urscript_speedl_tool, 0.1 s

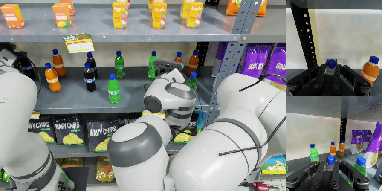R 153 534 833, 33 18 93, 94 0 -34, 27. L -639 538 973, 0 18 98, 100 -1 1, 27. Camera 690, 1 64 77, 100 -2 0

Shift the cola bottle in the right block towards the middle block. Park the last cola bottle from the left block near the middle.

speedl(in_tool([0.031, -0.002, -0.011, 0.00, 0.00, 0.00]), a=5) # right
rq_move(255) # right
speedl(in_tool([0.042, -0.002, -0.013, 0.00, 0.00, 0.00]), a=5) # left
rq_move(255) # left
